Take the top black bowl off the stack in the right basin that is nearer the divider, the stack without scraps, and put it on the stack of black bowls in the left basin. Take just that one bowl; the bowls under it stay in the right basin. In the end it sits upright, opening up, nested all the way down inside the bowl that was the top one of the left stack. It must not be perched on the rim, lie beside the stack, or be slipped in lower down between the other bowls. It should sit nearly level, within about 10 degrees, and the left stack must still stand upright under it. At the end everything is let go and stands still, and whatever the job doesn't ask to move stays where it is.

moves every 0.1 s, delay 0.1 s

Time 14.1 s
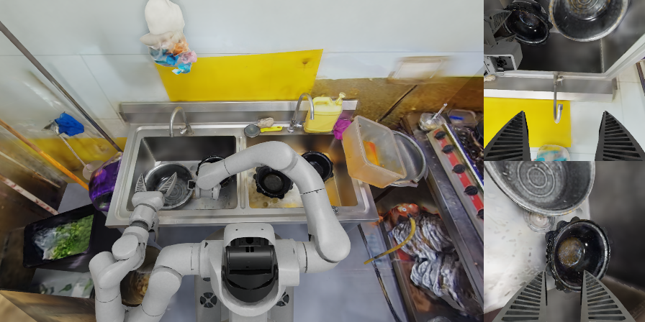C559 R470786391498586551507449586061e540678359 L424720365499536593400504497119e414736227

R501477499500500500509e502475495
R502493498e500485496
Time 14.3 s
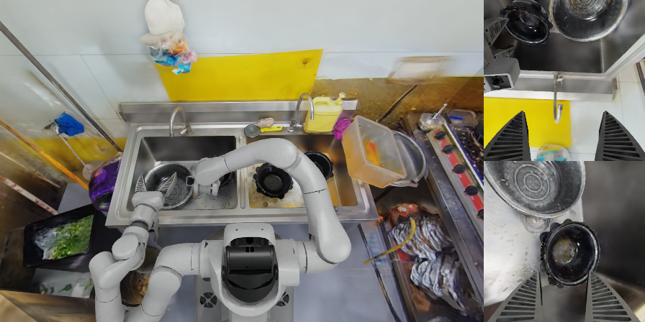C559 R470779392497586552507449585072e540674358 L424720365499536593400504497119e414736227

R501499497
R500501496
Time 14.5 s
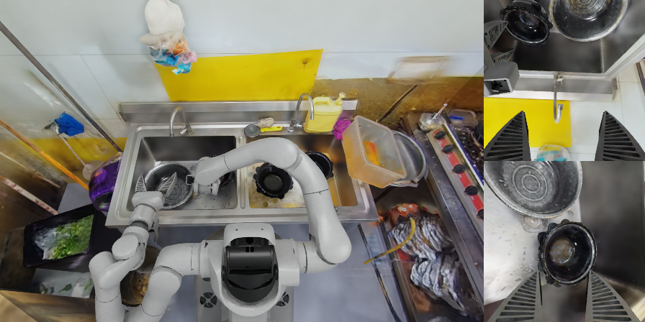C559 R470777392497585553507448585073e540670357 L424720365499536593400504497119e414736227

R501502495
R501501496
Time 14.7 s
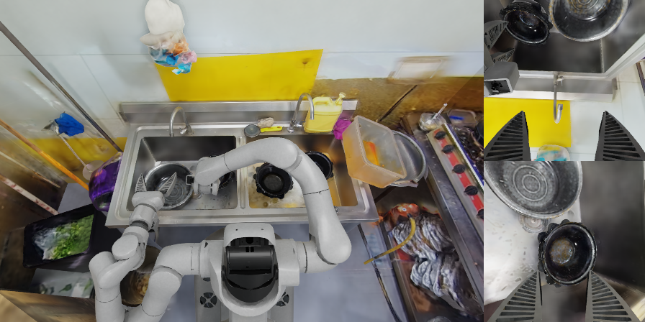C559 R470777392497585552507448585073e540670357 L424720365499536593400504497119e414736227

R501501497
hold
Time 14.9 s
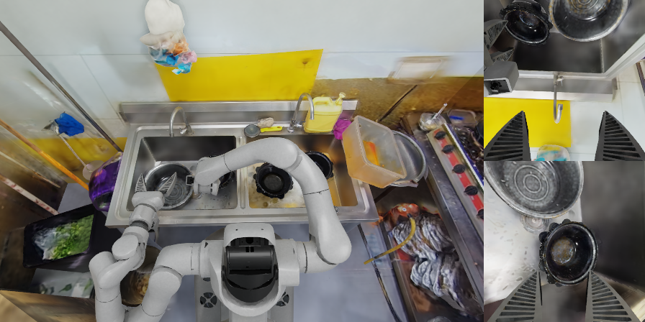C559 R470777391497585552507448585073e540670357 L424720365499536593400504497119e414736227

hold
hold
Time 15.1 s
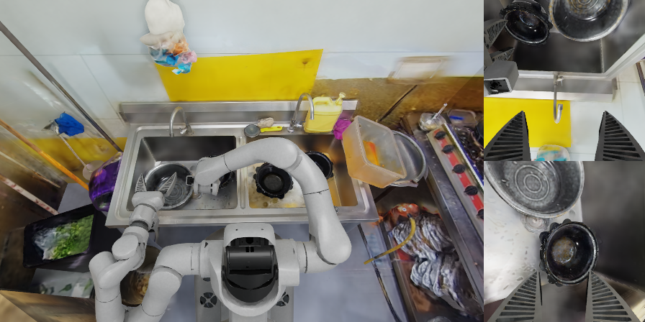C559 R470777391498586552507449585073e540670357 L424720365499536593400504497119e414736227

hold
hold
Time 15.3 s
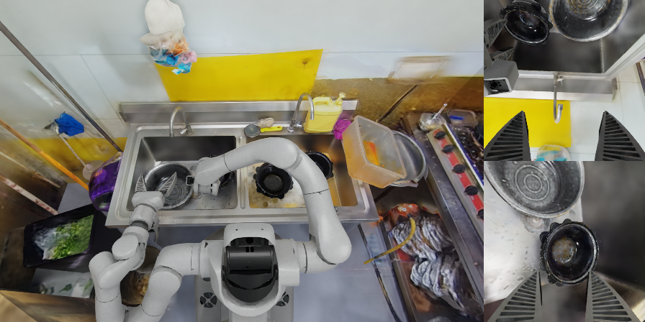C559 R470777391498586552506449586073e540670357 L424720365499536593400504497119e414736227

hold
hold
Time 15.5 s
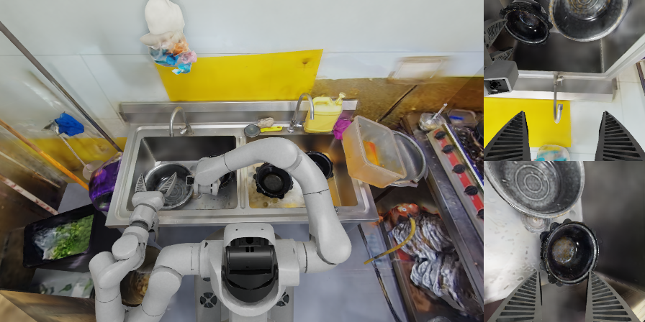C559 R470777391498586552506449586073e540670357 L424720365499536593400504497119e414736227

hold
hold
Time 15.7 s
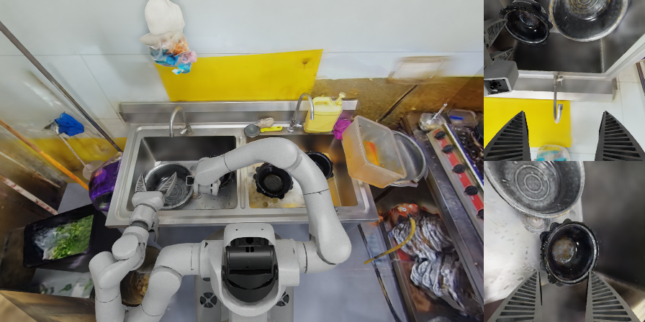C559 R470777391498586552506449586073e540670357 L424720365499536593400504497119e414736227

hold
hold
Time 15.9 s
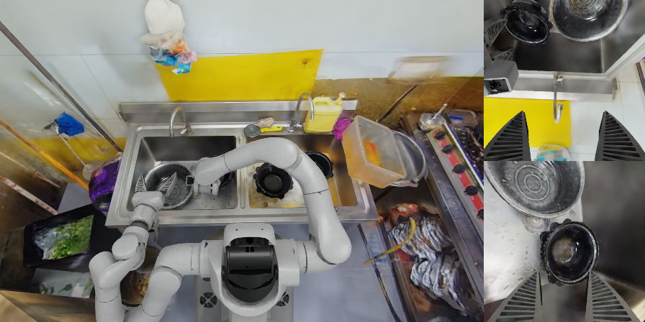C559 R470777391498586552507449586073e540670357 L424720365499536593400504497119e414736227

hold
hold
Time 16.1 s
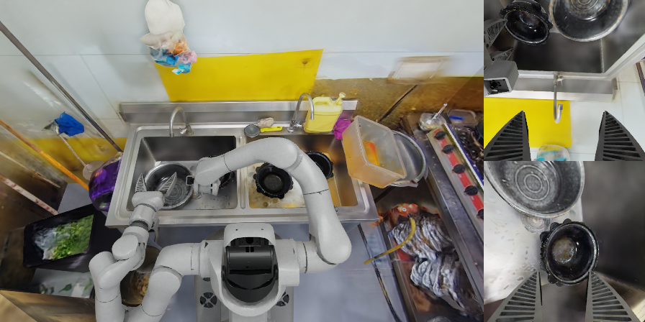C559 R470777391498586552507449586073e540670357 L424720365499536593400504497119e414736227

done
